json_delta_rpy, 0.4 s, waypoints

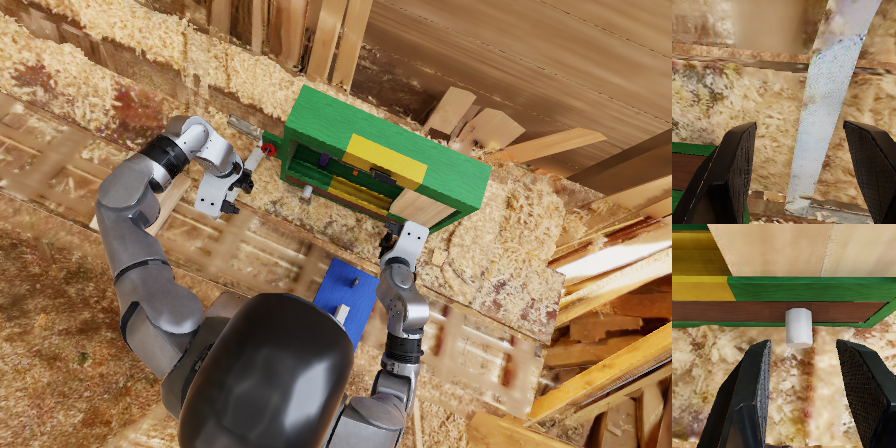R 344 -123 64, 73 7 -67, 11 -99 1, 35. L 271 223 52, 7 -15 -99, -10 98 -15, 48. Camera 71 32 857, 28 -3 -96, 46 -87 16

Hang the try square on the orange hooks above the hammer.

{"right": {"position": {"x": 0.6, "y": 0.4, "z": -0.1}, "rotation": {"roll": 0.7, "pitch": -0.1, "yaw": 0.0}}, "left": {"position": {"x": 6.0, "y": 10.0, "z": 2.0}, "rotation": {"roll": 4.0, "pitch": -0.7, "yaw": -3.5}}}
